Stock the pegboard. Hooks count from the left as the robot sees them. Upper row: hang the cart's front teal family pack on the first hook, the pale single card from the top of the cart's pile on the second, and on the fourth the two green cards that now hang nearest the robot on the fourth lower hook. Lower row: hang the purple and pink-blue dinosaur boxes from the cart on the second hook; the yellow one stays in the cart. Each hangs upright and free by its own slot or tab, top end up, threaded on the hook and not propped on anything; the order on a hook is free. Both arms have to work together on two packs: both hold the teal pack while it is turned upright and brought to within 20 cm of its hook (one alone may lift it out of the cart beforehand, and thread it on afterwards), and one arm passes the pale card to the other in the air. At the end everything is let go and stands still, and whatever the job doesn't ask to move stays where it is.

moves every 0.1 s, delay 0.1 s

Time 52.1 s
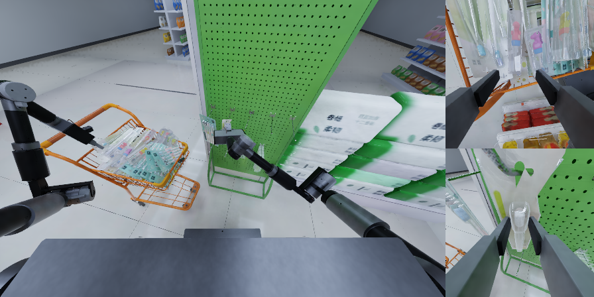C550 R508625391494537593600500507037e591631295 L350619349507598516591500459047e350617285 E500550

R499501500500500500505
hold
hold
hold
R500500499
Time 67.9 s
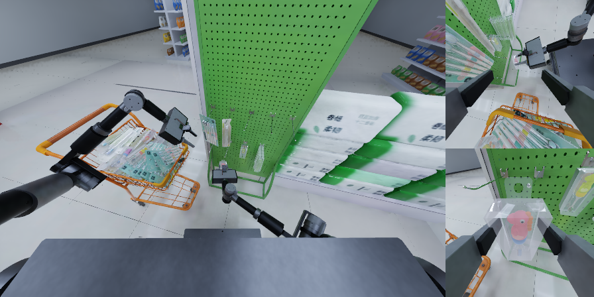C550 R504697372495539592600501504046e582652255 L466622361556583505494510401064e362600307 E500550

hold
hold
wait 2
R501499506e500499504
R503498517e499496511
R504498519e498496512
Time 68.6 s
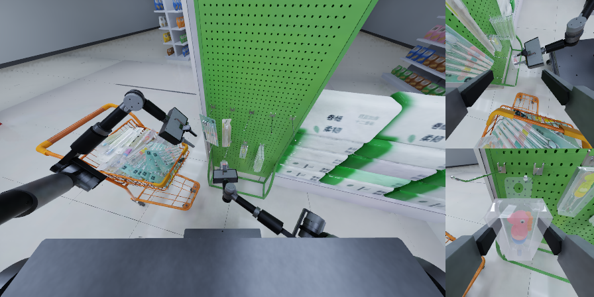C550 R505697375495539592600500505046e581651256 L466622361556583505494510401064e362600307 E500550

R502499510e499498506
R500500502
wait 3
R501500501e501500501
R502499503e501500502
R502499504e501500502
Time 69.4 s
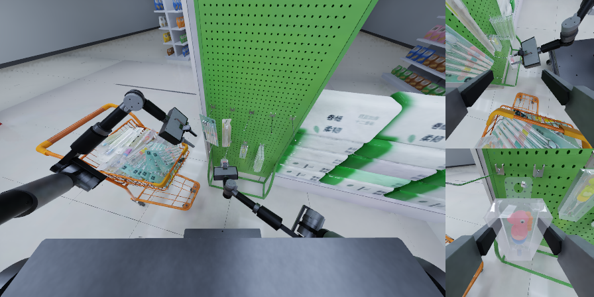C550 R505696378495539592600500505046e581650259 L466622361556583505494510401064e362600307 E500550

R502500502e501500501
hold
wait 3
R501501504e500499502
R503502510e500498506
R505501511e500498507
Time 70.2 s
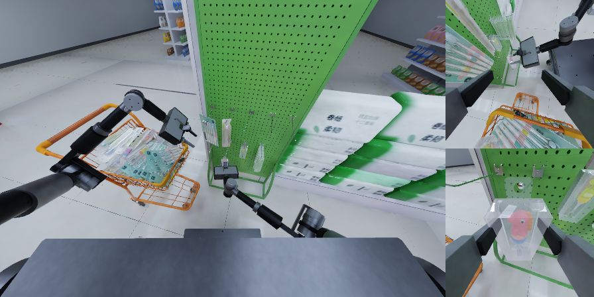C550 R506697380495539592600500505046e581650260 L466622361556583505494510401064e362600307 E500550

R502500506e500499504
hold
hold
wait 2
R501501503
R501503506
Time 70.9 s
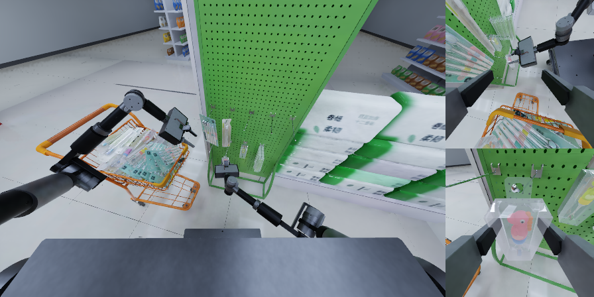C550 R507697382496539592600500505046e581649262 L466622361556583505494510401064e362600307 E500550

R501504508
R501505508
R502503510
R503500512
R502499509
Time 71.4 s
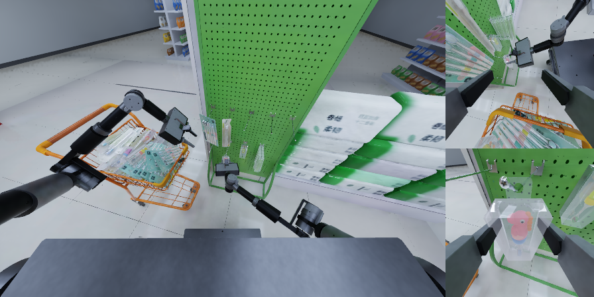C550 R508699387496539592600500505046e580648265 L466622361556583505494510401064e362600307 E500550

R502500509
R503500512
R503500509
R502500509
R503500512
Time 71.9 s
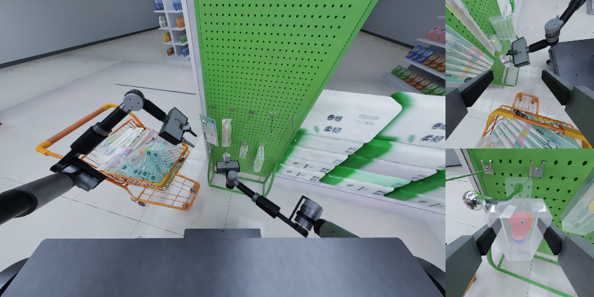C550 R509699392496539592600500505046e580646269 L466622361556583505494510401064e362600307 E500550

R503500509
R503500509
R503500512
R502500509
R501501503
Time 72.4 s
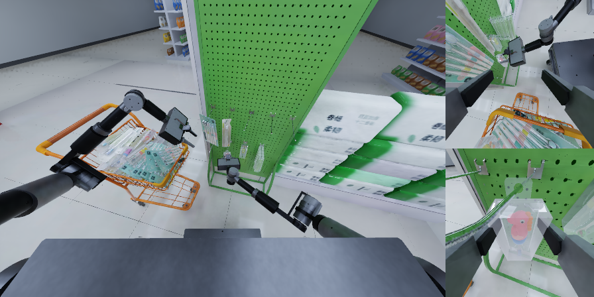C550 R511699398496539592600499505046e579644272 L466622361556583505494510401064e362600307 E500550

R500502500
R500501500500500500521
R500500501500500500521
R500500500500500500505
hold
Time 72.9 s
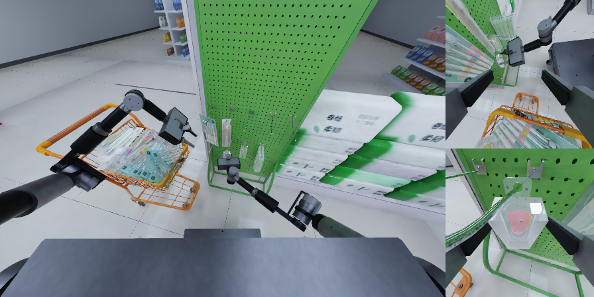C550 R511700398496539592600500505066e578644272 L466622361556583505494510401064e362600307 E500550

hold
hold
R500499499
R500498498
R500493488
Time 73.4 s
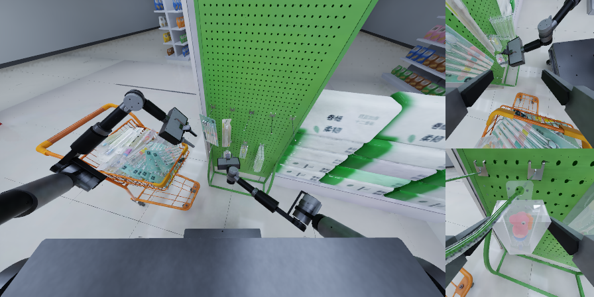C550 R510699398495538592600500505066e579645271 L466622361556583505494510401064e362600307 E500550

R502487478
R499485474
R495483472
R493483472500500500508
R493483472500500501508
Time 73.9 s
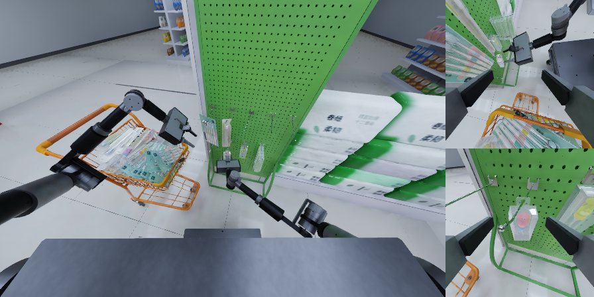C550 R509689385495538592600500505072e584649264 L466622361556583505494510401064e362600307 E500550

R495490484
R499499496
hold
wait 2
L495501502499499501500e499501499
L481502508497494504500e499502498
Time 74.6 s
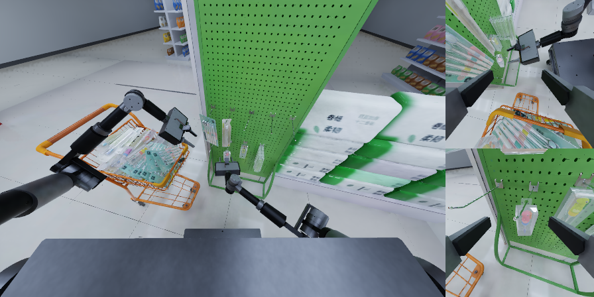C550 R508687381495538592600501505074e585650261 L465623361555583504494509401064e362601307 E500550

L463503514495486507500e497504496
L446504517493480509500e496507493
L431505517491475512500e496508492
L418504513489469513500e495509492
L410503506488465513500e495510490
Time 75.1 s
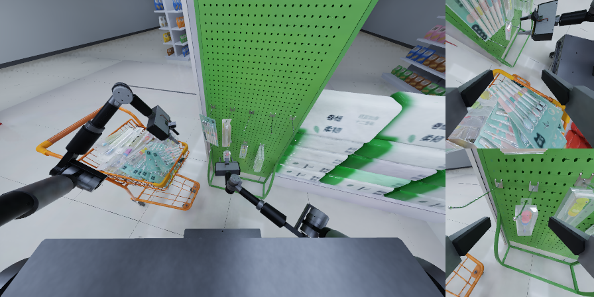C550 R508687381495538592600501505074e585650261 L432625368533594509536496407064e360603304 E500550

L406503496487463514500e495510490
L408501485486462513500e496510490
L414499476486462512500e496510490
L423498468486464511500e497509491
L435497465487468510500e497508491
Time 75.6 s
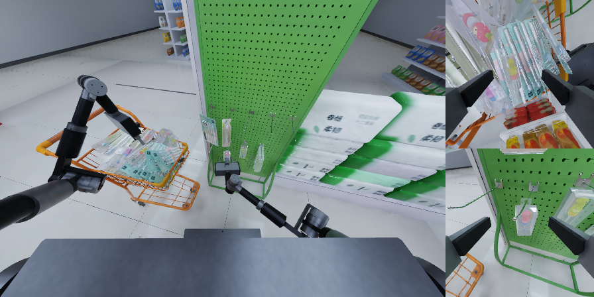C550 R508687381495538592600501505074e585650261 L383625359504600495590494456064e358608299 E500550

L450497468489473508500e498507493
L465497474492480506500e499506494
L481499484496489503500e499504496
L494500495499496501500e499502498
hold
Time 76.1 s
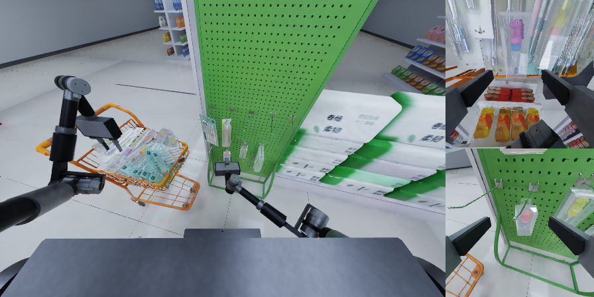C550 R508687381495538592600501505074e585650261 L366624347498598483599500487064e357611296 E500550

hold
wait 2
R500498498 L499505496
R501496498 L498510493
R502496498 L498512493
R501498498 L499507495
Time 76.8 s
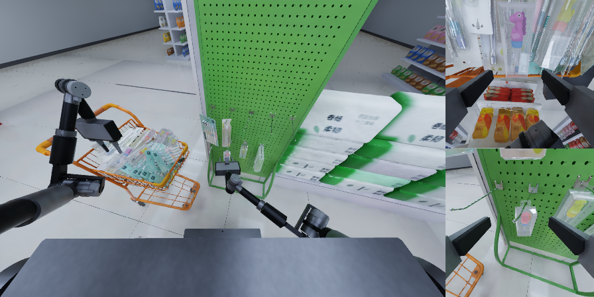C550 R508686380495538592600501505074e585651260 L365628345498598483599500487064e356613293 E500550

R500496496499501501500 L499508495e489501491
R499494493498502503500 L498511494500501500500e487502488
R499493492498503504500 L496511491
R499493492497503503500 L497512492
R498494494498502503500 L499511494
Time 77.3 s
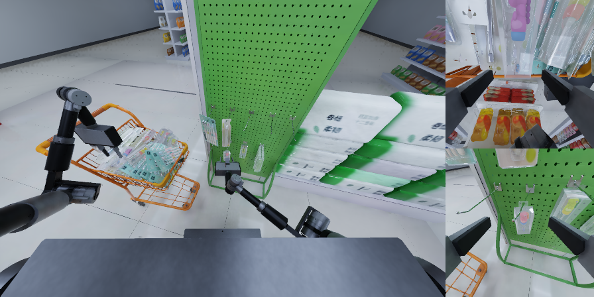C550 R508683377497541591600505501074e584651258 L364633342498598483599500487064e352616289 E500550

R498494494497503505500 L499511495
R499494492495505506500 L499513497e493503491
R499492492495506507500 L500514497e493503491
R499495494497504505500e498499503 L499509497
R498495494496505506500e497498504 L499509498
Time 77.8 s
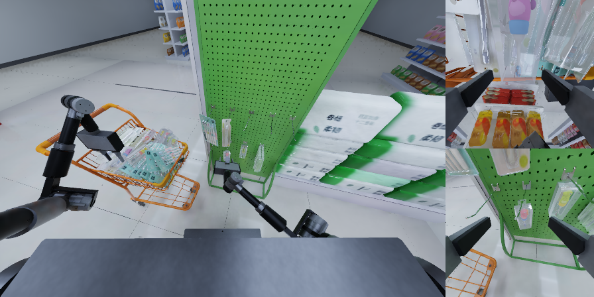C550 R508680373500548588599515492074e580651256 L364638340498599483599500487064e351618284 E500550

R499493494493507509500 L500513498
R498494496495505507500 L500510498
R499495495495506507500 L500507498
R499494493492508511500 L500508498
R498493492492509512500e491496504 L500506498
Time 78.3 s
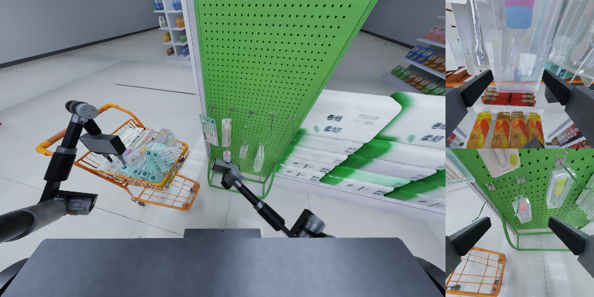C550 R508677370502558581593528477074e576650256 L364643339498599483599500487064e350620282 E500550

R499494493492510511500e492496507 L500503499
R498493494492509511500 L500501500500501500494
R498492493492509512500 L500500500500500500494
R498493493492509511500 L500500500500500500487
R498493493492509511500e495495509 L500500500500500500487
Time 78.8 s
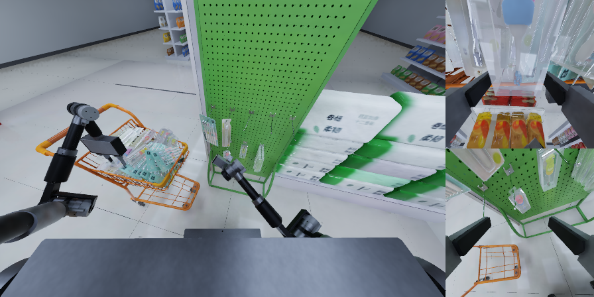C550 R507674366502571570580541456074e570648257 L364644339498599483599500487050e350621281 E500550

R498493493492509512500e499496512 L500500500500500500487
R500492495492509511500 L500500500500500500487
R499493493492509511500 L500500500500500500487
R498493493492509511500 L500500500500500500494
R498493493492509511500e502496513 L500500500500500500494
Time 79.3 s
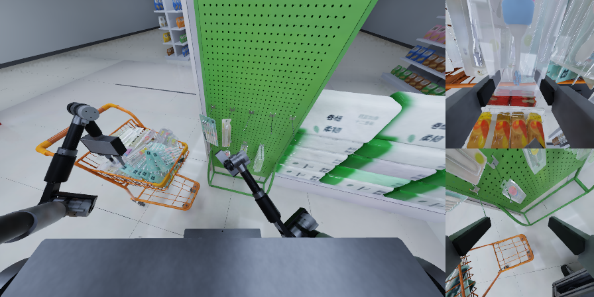C550 R507671361497582558560548436074e567645260 L364644339498599483599500487044e350620281 E500550

R498493493492509511500e507497516 L500500500500500500494
R502483498492509511500 L500493500500500500504
R502474499492509511500 L500486500
R502460500492509511500e496487524 L500473501
R502450500492510512500e498483533 L500462501
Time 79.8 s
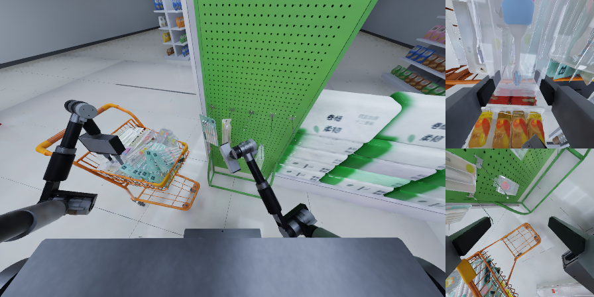C550 R507660357487589543537545419074e564641267 L363638338497598482599500486044e351618285 E500550

R504445503493509511500 L513459503501504500500
R504446501493509511500 L527460505502508500500
R502446501493510512500 L537464506503513501500
R502446500492509512500e500474536 L543468506503517502500
R502446500492509511500e506473539 L544470506503518502500e512476527
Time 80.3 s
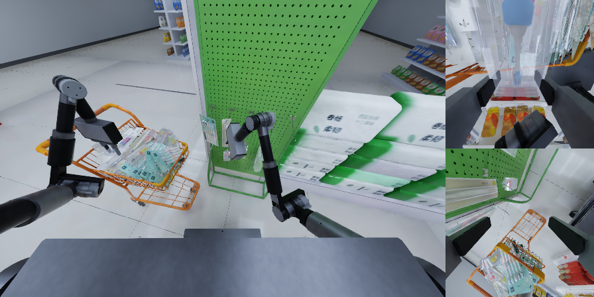C550 R508631357473591532511536407074e559630282 L378618340493599486595502469044e358610298 E500550

R506446504493509510500 L544470506503517502500e508471525
R503452502494508510500 L536473505503515503500
R502459500495506508500e501477523 L532477505503513502500
R501478500497503504500e507487516 L518488502501507501500e503485510
R502494503 L504496501e493491502
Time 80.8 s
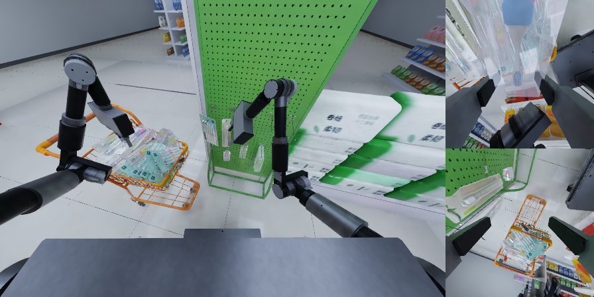C550 R511609358464589527494527404074e559618295 L397606342487599493584507446044e365601308 E500550

L497499500
hold
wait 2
L506502503500501499500e504501502
L523507510500506499500e514502506
L543513517499514499500e528502512
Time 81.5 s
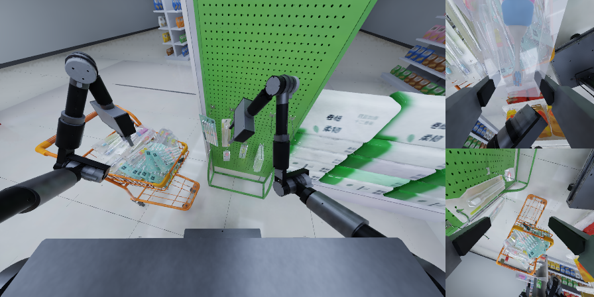C550 R510609358464589527494527404074e560617296 L400607344487599493582506443044e369599310 E500550

L562519522499520498500e540502515
L577522525501524499500e550502516
L588522523502528501500e559499516
L595521520504530502500e563497513
L595517516506531503500e564494509
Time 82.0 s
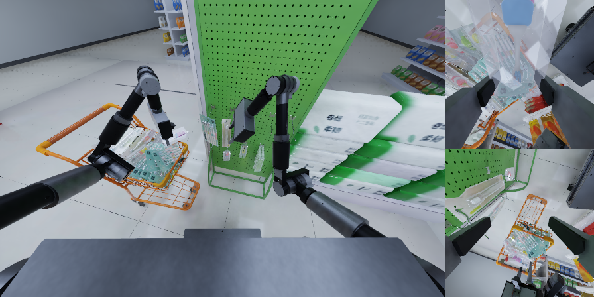C550 R511609358464589527494527404074e560617296 L442619357486599502546508412044e394599317 E500550

L592513512508531504500e563492505
L584509507509529505500e557491502
L571504503508524506500e549490499
L553501501506518505500e537491498
L531499500504511502500e521495498
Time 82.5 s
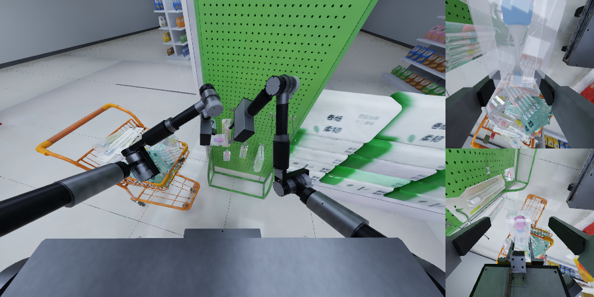C550 R511609358464589527494527404074e560617296 L484623362484596524497524403044e420595319 E500550

L511499500502504501500e507498499
L502500500
hold
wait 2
R498506501
R496511502
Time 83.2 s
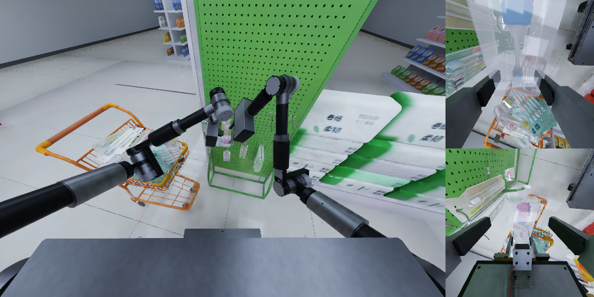C550 R510609358464589527494527404074e561618296 L486623362484595526494525403044e424594319 E500550

R496513501
R497510501e516505505
R496510501e519505507 Le505507496
R499514503 Le505508496
R497514502 L501501498
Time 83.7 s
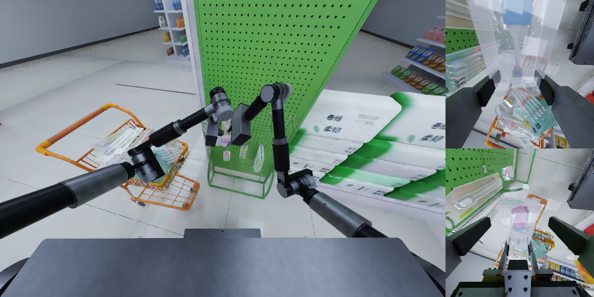C550 R508615359464589527494527404074e565620296 L486623362484595527493526404044e425595318 E500550

R497510501
R496510501499500500500e511502504
R495512502e514503505
R500509502
R500504500
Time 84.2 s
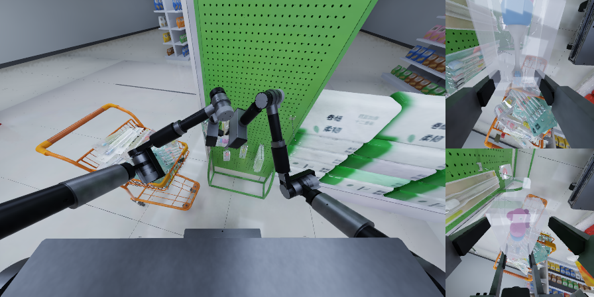C550 R506622359464590526494526403074e568622296 L486623362484595526494526404044e425595318 E500550

R499503500
R499502500499500500494e507499504
R500500500499500500494e507499505
R501500501500500500487
R500500501500500500487
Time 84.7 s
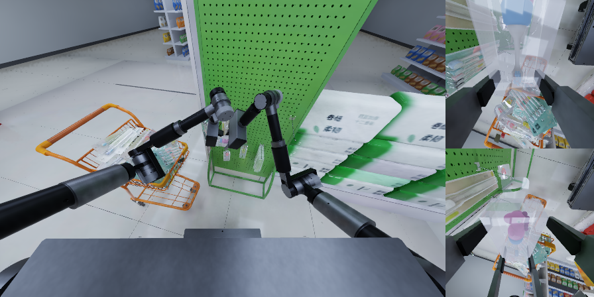C550 R506623359464590525495525403061e570622297 L486623362484595526494526404044e425595318 E500550

R501500500500500500487
R500500500500500500487
R500500500500500500487
R500500500500500500487
R500500500500500500487
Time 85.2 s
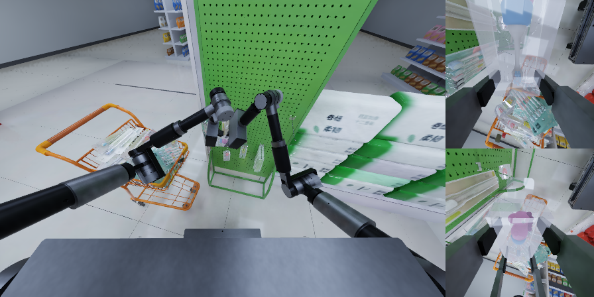C550 R506622360464590525494525403044e570622297 L486623362484595526493525404044e425595318 E500550

R500500500500500500494
R500500500500500500494
R500500500500500500494 L500500500500500500520
R500500500500500500504 L500501500500500500520
L500500500500500500505
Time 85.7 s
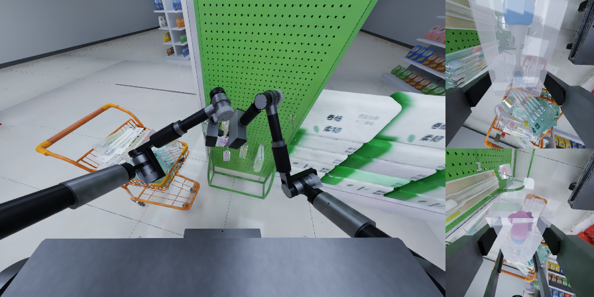C550 R506622360464590525494525403044e570622297 L486623362484595527494526404063e425595318 E500550

hold
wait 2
L501495499
L502489497
L503487497
L503487497
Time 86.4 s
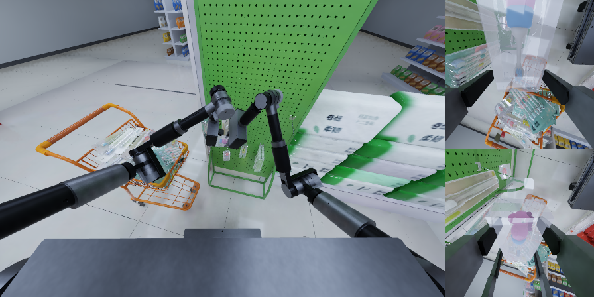C550 R506622360464590525494525403044e570622297 L486619361484595526494526404063e427594318 E500550

Re509499505 L503486496
Re510499506 L503487497
R501494501 L504480495
R499487499 L504473493
R499484500 L506471493
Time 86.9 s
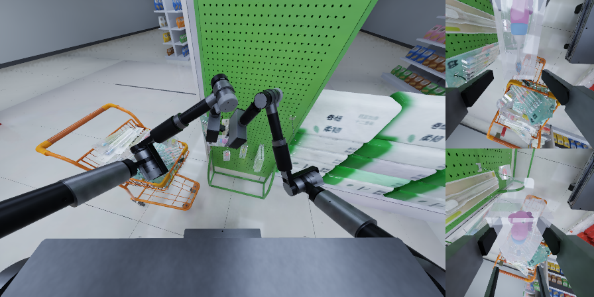C550 R506620359464590525495525403044e572621299 L488610358483595526494526404063e430589319 E500550

R500483501 L506472493
R500490500 L503484496
R499497500 L501496499
hold
hold
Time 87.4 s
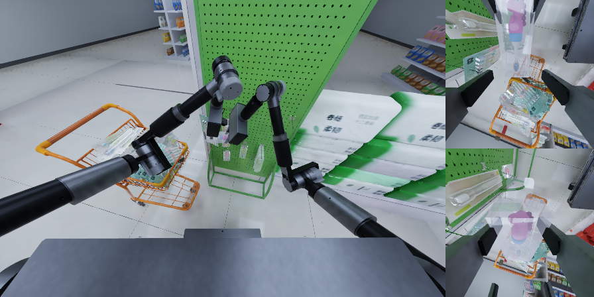C550 R506616360464590526495525403044e571620299 L490602356484595527494526404063e433584319 E500550

R501507502503500499500e504505498
R504526508509498494500e509518488
R507547512516495488500e512532476
R509558509522492483500e517542464
R508559500525488479500e520545456
R503553490525484478500e520542451
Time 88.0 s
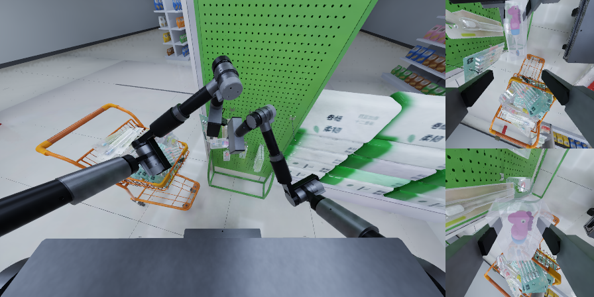C550 R510637366482582554516557419044e576633287 L490602356484595527494526404063e433584319 E500550

R497541482522483480500e519536452
R494529478516485484500e516526460
R494517482509490490500e511515475
R497508491503496497500e506506490
R499503498
